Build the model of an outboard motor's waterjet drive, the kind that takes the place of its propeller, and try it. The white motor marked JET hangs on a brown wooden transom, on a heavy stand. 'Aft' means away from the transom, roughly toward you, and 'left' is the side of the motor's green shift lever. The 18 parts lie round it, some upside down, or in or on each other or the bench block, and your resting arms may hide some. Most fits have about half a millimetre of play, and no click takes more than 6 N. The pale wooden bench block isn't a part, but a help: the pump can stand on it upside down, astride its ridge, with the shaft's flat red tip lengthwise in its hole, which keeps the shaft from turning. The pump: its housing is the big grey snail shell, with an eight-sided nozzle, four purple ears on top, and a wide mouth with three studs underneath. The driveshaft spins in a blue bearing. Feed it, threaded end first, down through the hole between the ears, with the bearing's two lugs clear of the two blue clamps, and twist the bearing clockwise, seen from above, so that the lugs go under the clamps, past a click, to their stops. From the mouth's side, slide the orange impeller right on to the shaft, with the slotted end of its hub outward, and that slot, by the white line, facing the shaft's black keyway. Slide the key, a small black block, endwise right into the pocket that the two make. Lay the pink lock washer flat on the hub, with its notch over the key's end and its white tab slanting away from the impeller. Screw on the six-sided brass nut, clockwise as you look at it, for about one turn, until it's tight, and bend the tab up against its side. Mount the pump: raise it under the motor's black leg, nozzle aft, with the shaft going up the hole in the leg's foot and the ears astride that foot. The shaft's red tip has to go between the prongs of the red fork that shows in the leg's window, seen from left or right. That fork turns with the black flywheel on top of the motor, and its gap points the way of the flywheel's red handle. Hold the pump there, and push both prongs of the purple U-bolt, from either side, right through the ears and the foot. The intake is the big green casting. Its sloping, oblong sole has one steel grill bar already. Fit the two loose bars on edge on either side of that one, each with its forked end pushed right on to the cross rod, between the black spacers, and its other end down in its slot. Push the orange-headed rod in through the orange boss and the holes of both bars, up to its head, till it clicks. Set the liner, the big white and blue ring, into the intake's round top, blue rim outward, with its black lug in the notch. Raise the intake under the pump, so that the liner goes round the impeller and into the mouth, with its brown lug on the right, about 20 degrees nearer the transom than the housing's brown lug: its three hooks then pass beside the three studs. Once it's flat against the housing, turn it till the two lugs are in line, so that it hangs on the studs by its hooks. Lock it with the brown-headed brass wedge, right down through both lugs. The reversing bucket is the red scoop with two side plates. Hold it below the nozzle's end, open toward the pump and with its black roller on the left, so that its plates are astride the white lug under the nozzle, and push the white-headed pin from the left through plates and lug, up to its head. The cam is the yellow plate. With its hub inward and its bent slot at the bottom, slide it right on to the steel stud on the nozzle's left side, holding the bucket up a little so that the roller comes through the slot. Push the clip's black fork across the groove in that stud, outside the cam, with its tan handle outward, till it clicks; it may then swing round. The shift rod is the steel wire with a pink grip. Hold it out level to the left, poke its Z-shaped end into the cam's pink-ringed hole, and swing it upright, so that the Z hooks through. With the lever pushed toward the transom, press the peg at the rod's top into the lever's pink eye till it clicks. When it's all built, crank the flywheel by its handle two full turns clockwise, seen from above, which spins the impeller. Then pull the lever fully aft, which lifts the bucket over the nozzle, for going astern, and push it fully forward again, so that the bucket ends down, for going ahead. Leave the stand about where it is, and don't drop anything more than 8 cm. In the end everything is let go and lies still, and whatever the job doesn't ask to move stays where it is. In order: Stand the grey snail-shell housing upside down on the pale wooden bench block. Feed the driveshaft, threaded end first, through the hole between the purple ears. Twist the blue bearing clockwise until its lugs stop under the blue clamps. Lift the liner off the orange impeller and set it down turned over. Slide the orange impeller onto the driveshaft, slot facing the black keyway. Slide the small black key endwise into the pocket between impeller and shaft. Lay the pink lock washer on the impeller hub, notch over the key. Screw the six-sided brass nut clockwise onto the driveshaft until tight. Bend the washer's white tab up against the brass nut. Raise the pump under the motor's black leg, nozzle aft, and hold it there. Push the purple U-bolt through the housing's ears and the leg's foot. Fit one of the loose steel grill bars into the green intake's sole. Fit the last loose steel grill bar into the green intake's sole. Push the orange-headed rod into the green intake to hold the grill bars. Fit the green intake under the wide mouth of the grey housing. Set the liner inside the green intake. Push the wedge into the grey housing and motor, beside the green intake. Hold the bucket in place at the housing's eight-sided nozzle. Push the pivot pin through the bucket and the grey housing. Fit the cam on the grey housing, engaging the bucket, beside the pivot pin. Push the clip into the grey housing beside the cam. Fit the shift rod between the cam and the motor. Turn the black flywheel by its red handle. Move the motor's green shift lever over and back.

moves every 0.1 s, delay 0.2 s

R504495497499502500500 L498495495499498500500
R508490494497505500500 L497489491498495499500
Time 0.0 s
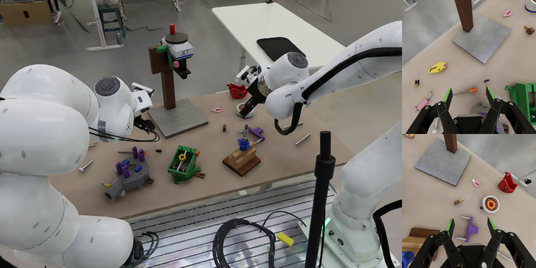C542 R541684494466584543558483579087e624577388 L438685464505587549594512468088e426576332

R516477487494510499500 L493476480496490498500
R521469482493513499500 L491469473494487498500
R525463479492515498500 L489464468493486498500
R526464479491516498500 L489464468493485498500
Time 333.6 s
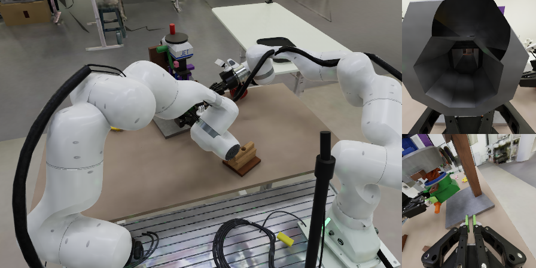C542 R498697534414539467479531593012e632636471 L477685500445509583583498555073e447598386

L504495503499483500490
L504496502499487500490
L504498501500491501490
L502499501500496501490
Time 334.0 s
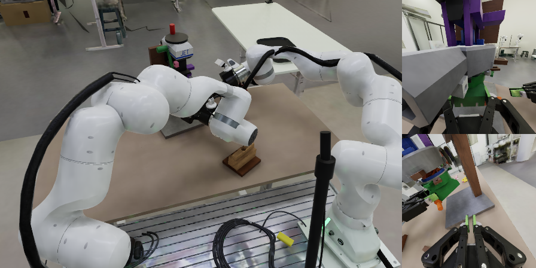C542 R498697534414539467479531593012e632636471 L478682501427510567567499574073e454606392

L500500500
hold
hold
hold
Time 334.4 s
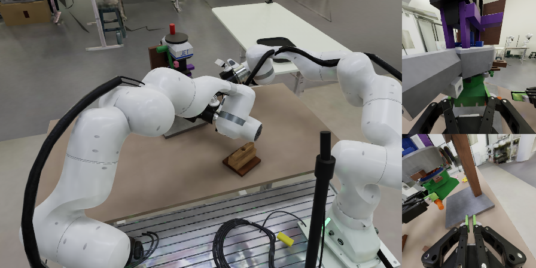C542 R498697534414539467479531593012e632636471 L479681501423509563563499578073e456610394

hold
hold
hold
hold
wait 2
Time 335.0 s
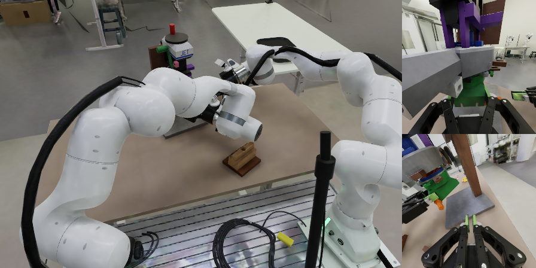C542 R498697534414539467479531593012e632636471 L479681501423509563563499578073e456610394

L501499500
L501497500
L500496500
L500495500
L500495500
L500495500
L499494499
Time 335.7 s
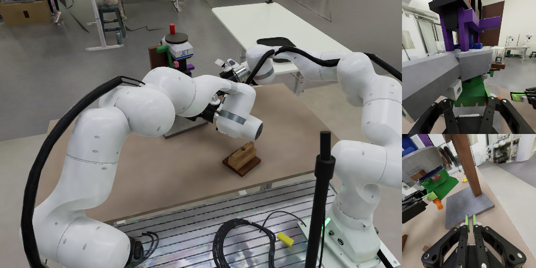C542 R498697534414539467479531593012e632636471 L479680501423509563563499578073e456609393

L499494499
L500494499
L500497500
L500498499
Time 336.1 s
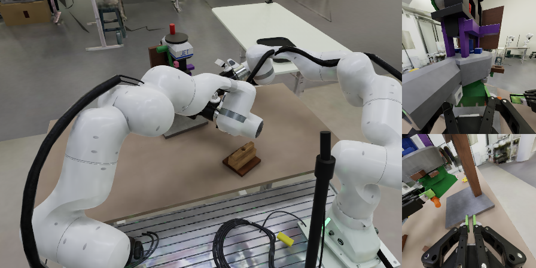C542 R498697534414539467479531593012e632636471 L479677501423509563563499578073e456608393

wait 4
L499499500500502500490
L499499500500504500490
L498499499500507500490
L498499499500508500490
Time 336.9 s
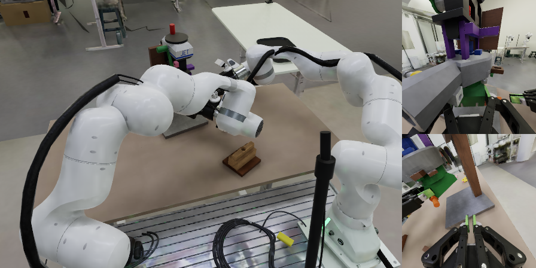C542 R498697534414539467479531593012e632636471 L479677501424510564564500577073e455607392

L498499499501509500490
L498499499501509500490
L498499499501510500490
L498499499500510500490
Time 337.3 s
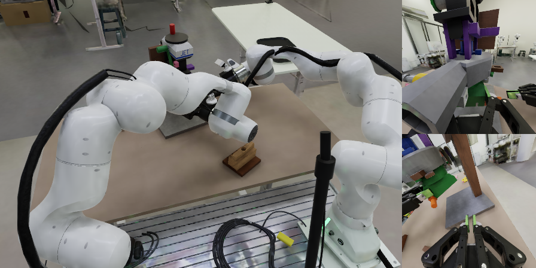C542 R498697534414539467479531593012e632636471 L478677501431510572572500569073e452602388

L498499499500510500490
L498499499501510500490
L498499500501510500490
L498499500500509500490
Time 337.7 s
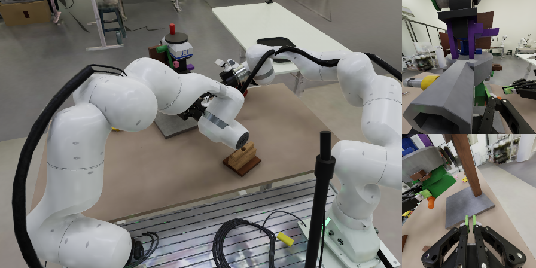C542 R498697534414539467479531593012e632636471 L478677500442510581581500558073e447596384

L499499500500506500490
L500499500500505500490
hold
hold
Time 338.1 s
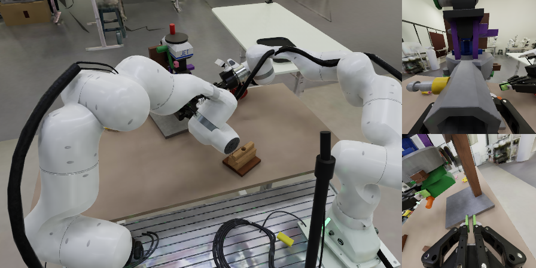C542 R498697534414539467479531593012e632636471 L477677500451510586587500549073e444592380

hold
hold
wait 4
L500499501501500500514
L500499501501500500512
